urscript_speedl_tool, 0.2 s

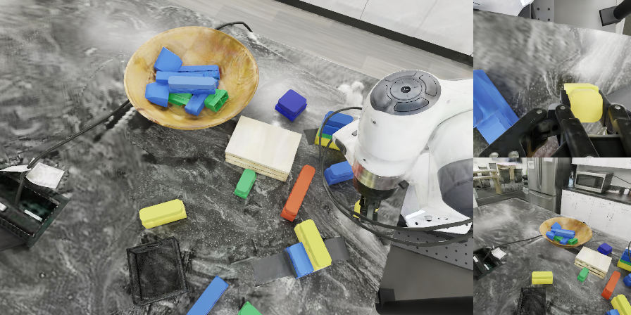R 276 610 194, 23 97 -9, -31 -2 -95, 31. Camera 697, 1 89 45, 100 -1 0

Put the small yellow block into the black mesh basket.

speedl(in_tool([0.001, -0.001, -0.001, 0.00, 0.00, 0.00]), a=5)
rq_move(254)
